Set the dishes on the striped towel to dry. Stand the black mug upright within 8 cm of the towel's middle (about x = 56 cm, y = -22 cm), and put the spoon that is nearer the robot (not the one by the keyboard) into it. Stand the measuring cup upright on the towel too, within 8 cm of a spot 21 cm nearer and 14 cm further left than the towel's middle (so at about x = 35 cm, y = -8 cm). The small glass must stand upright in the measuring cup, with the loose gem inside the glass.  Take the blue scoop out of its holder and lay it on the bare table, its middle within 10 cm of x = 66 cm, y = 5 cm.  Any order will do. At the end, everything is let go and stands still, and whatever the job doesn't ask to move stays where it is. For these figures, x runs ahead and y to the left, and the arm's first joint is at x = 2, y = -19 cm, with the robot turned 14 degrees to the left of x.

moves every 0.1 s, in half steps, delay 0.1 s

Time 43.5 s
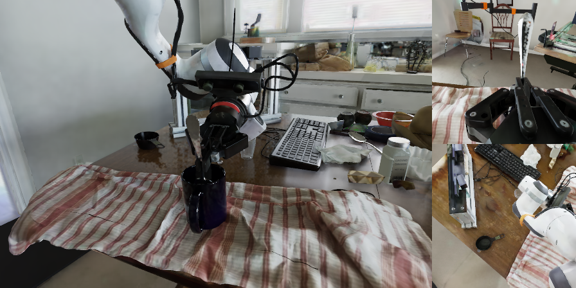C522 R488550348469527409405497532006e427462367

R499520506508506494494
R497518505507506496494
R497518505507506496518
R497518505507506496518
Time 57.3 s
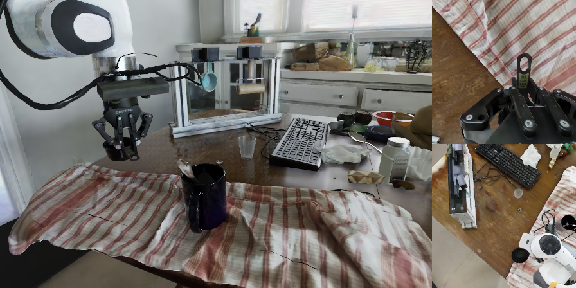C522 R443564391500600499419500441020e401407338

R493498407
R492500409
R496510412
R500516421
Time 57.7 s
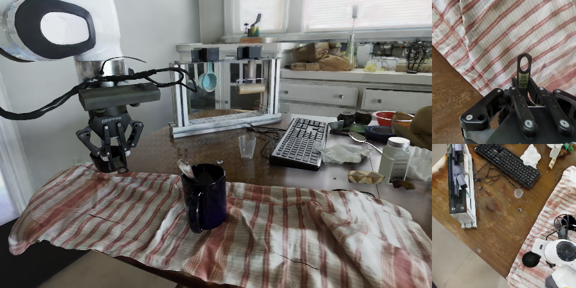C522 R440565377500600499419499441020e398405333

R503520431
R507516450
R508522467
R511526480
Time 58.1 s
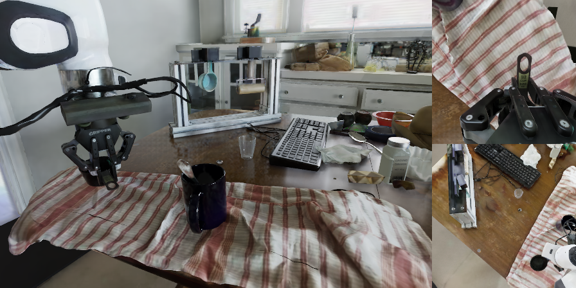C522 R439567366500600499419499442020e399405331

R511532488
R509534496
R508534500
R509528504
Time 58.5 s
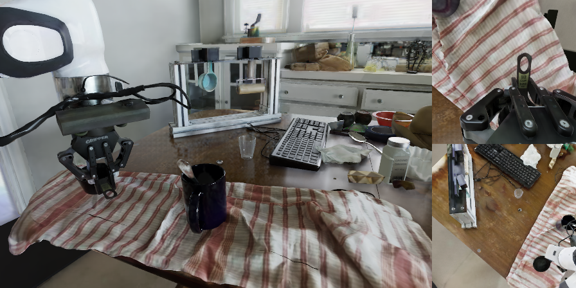C522 R439570363501600500420500440020e401406331

R513528507
R515528508
R516530510
R518528511
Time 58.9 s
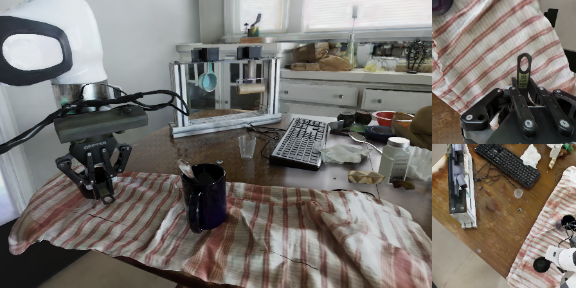C522 R438572362500600500420500440020e403407332

R520524511
R520518509
R522514510
R521512507
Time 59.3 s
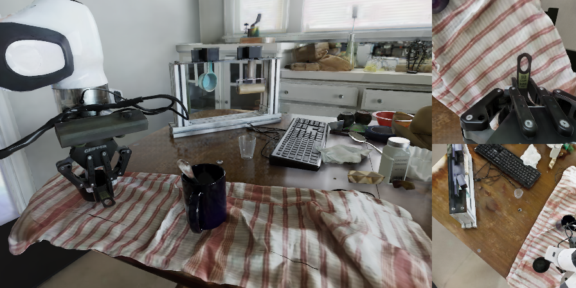C522 R438574363500600500420500440020e405408333

R519512507
R511510505
R505508503
hold
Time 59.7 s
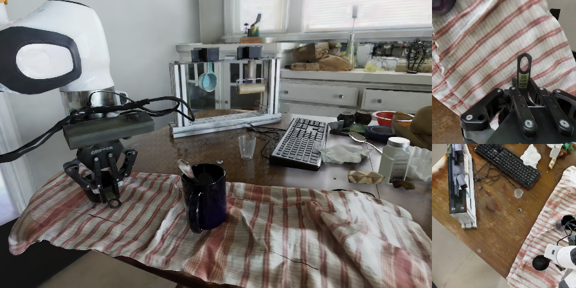C522 R440575363500600500420500440020e406410334

hold
hold
hold
R498498500500500500522
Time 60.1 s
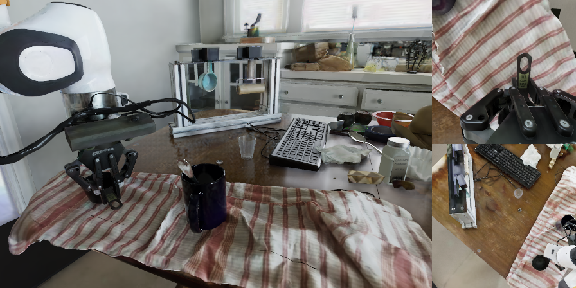C522 R440576364500600500420500440020e407410335

R498496500500500500522
R498496500500500500522
R498496500500500500514
R498470500
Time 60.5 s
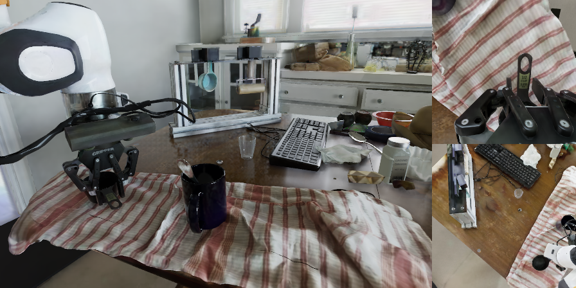C522 R440576364500600500420500440040e407410334

R500444500
R517424515500514502500
R532410519498524501500
R548422529496534501500
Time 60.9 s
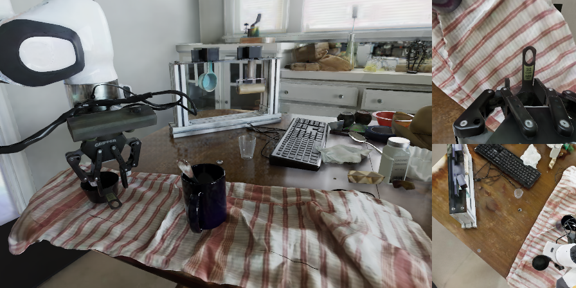C522 R442571367500600502417501444042e404408332

R558442540496540501500
R542466529496532501500
R542486538497536503500
R544496546499542506500
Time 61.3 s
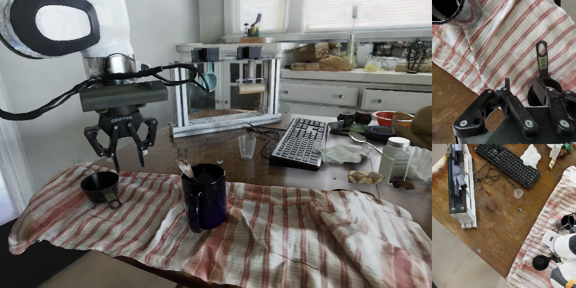C522 R450562373502600501409503459042e399405331

R533502539499534506500
R543510548498536508500
R551514552498542508500
R541514541498534508500
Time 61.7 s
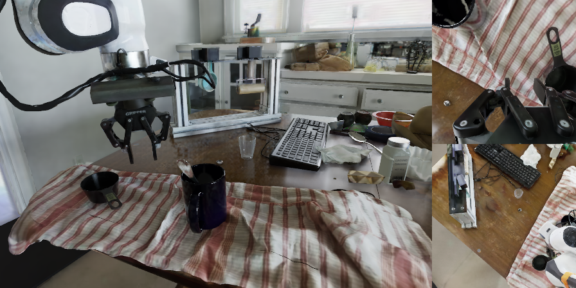C522 R456561379503600501403503477042e401406333

R547516549500536506500
R552518555500540506500
R541516541499534506500
R547516549498536508500
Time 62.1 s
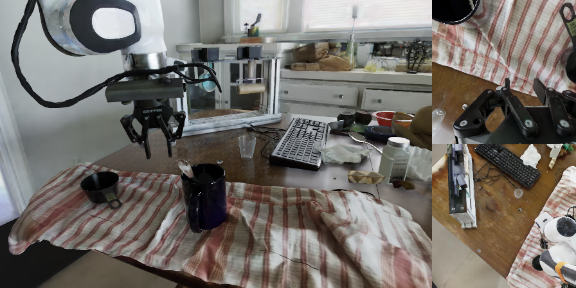C522 R464562387503600502400503495042e406410336

R552516555498542508500
R542512544499534506500
R549514550499536506500
R552516555499542506500
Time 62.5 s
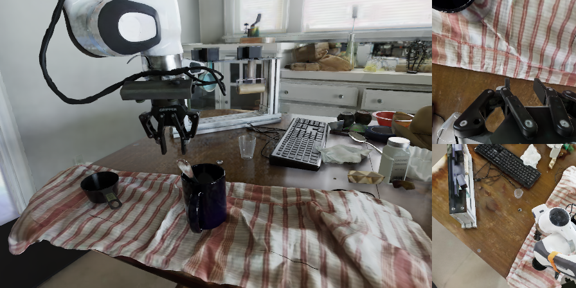C522 R470564394502600502401502513042e410414340

R542514544499534506500
R549514552499536506500
R553516557499540506500
R542514544499534506500
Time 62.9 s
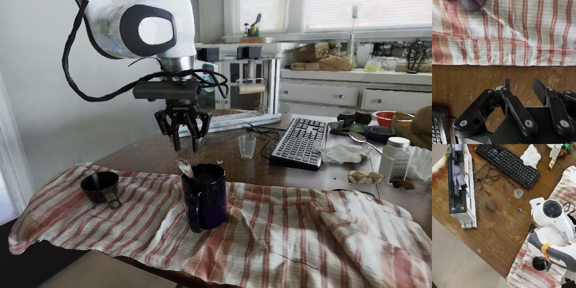C522 R477565401503600502405502531042e414418344

R549516552499536506500
R553518557500542506500
R544516546499534506500
R549520552499536506500
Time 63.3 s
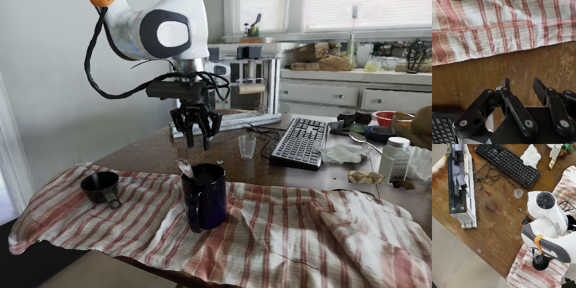C522 R484566408503600502412502548042e417424349

R553524557499540506500
R544520546500534506500
R545528549500532506500
R542532546500532506500
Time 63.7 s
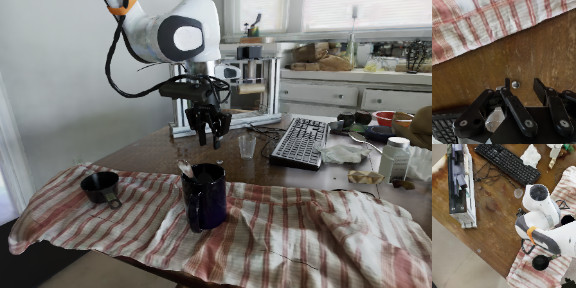C522 R491569415503600502422501562042e419430354

R541532541499530506500
R534536538499524506500
R525536531499518506500
R519534523499514506500
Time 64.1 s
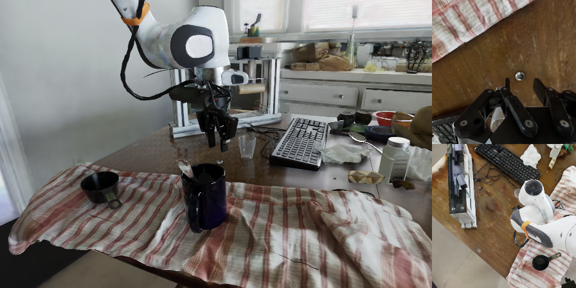C522 R497573420503600502431501572042e422437358

R514530518500510506500
R511524513500510506500
R508516510500506506500
R504514507499504506500
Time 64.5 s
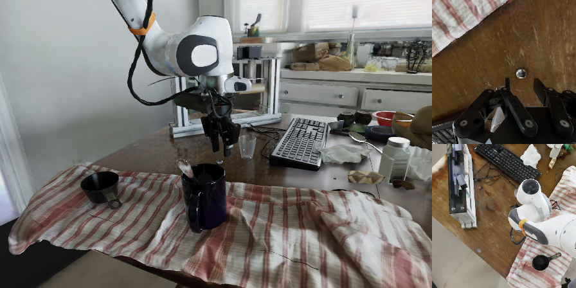C522 R499577422503600502434501575042e424442360

R500514506499504506500
R499516506499504506500
R497514503499502506500
R497510503
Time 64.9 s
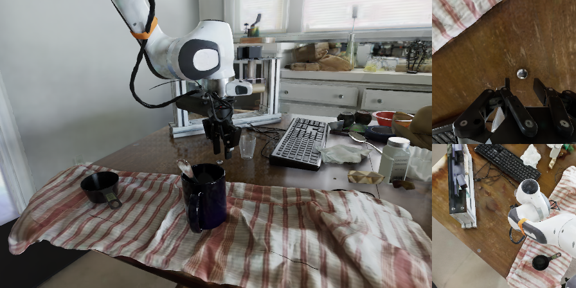C522 R499580422503600502435501576042e424444361

R499506504
hold
hold
hold
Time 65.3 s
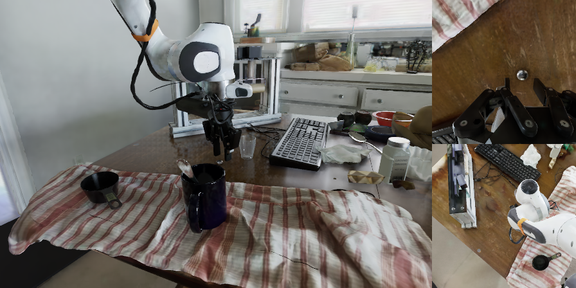C522 R499581423502600502435500576042e424445361

hold
hold
hold
hold
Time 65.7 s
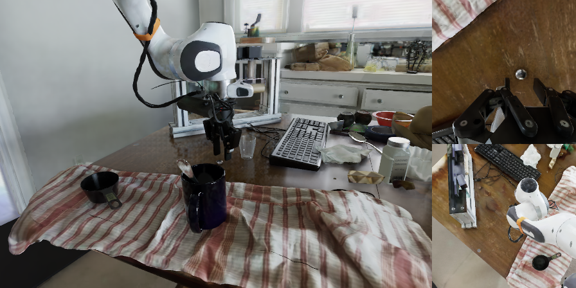C522 R499581423501600501436500577042e424446362

hold
hold
hold
hold
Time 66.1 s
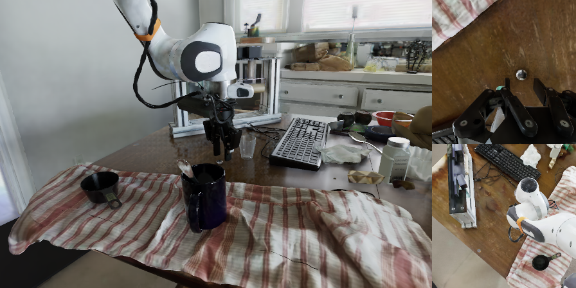C522 R499581423501600501435500576042e425446362

R495504497500500500488
R493510494500500502488
R493512494500500502490
R491514494
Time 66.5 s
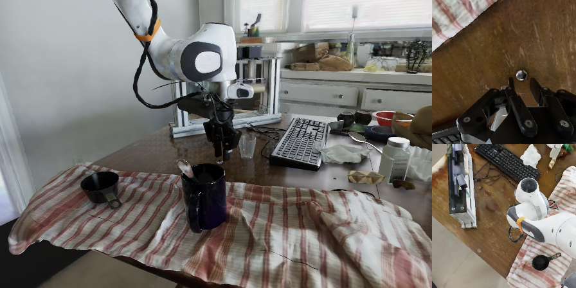C522 R499581423500600501435500576030e425446362

R491514494
R493512494
R493510494500500502500
R495508495
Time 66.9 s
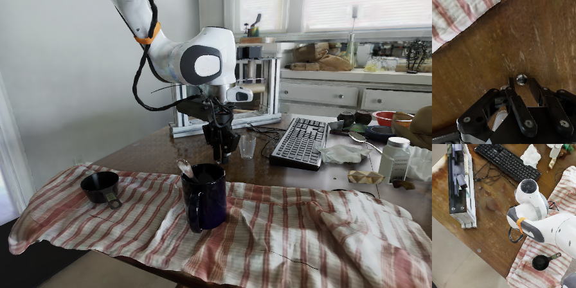C522 R498583422499600500435499576030e425447362

R495506495
R495506495
R497506495
R497504497
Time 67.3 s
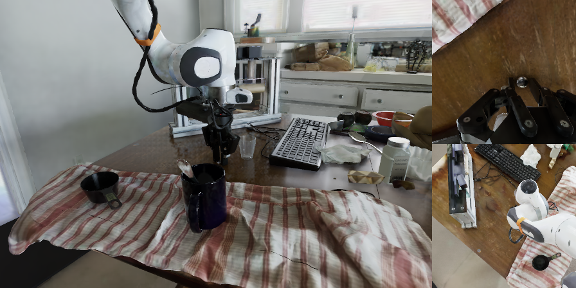C522 R497584422499600500435499576030e425447362

R495506495
R495506495
R495506497
R495506497
R495506497
R495506497
R495506495
R495506495
R495506497
R495506497500502500471
R495506495500502500471
R495506497500502500473
R489506503500500500483
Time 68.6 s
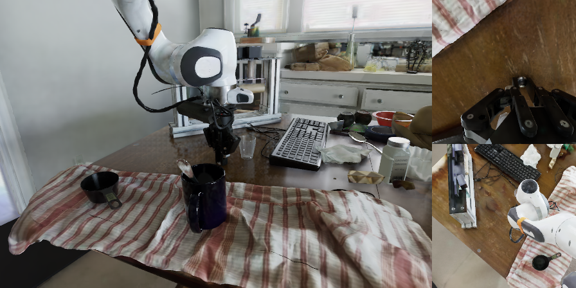C522 R498584421499600500436500576016e425447362

R489506503500500502484
R489506503500500502484
R489506503
R489506503
R489506503
R489506503
R489506503
R489506503
R489506503
R489506503
R489506503
R489506503
R489506503
R489506503
R489486503
R489466503
R493430504
R499396506
R523366516500504500490
R545350524500506500490
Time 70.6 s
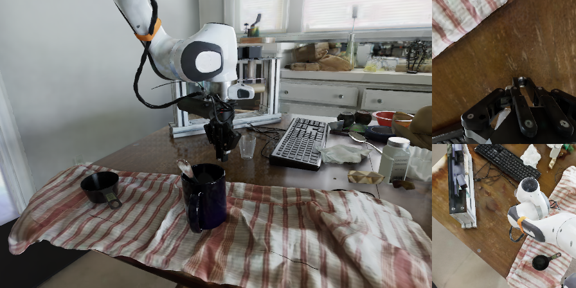C522 R499579421500600500436500577016e424445361

R564380531500510500490
R576418534500510502490
R576456532500512502490
R565482527500510500490
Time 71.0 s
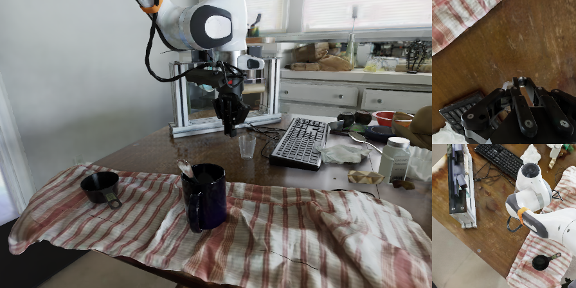C522 R506563425499600500438500578016e423441360

R560502526500510500490
R554510524500508500490
R550508521500508500490
R546502520500508500490
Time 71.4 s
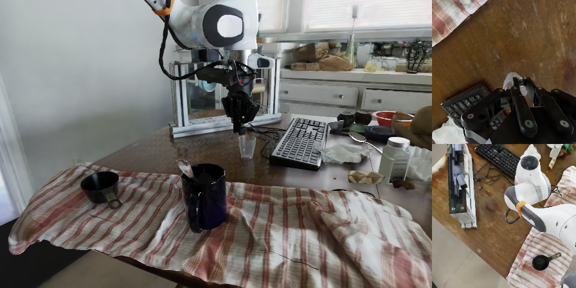C522 R512564427499600500439499579016e425448362

R543498517500508498490
R535492515500508498490
R528494511500508498490
R523496508500508500490
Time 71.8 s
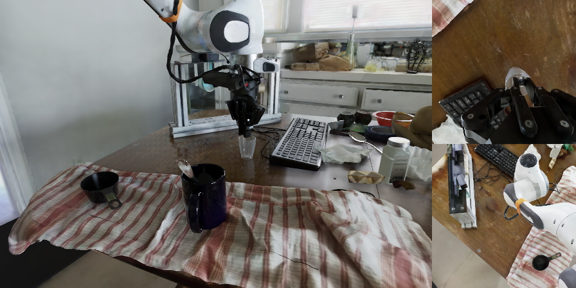C522 R516566429499600500440499580016e427454363

R519500507500506500490
R517498506
R517492504
R517486504
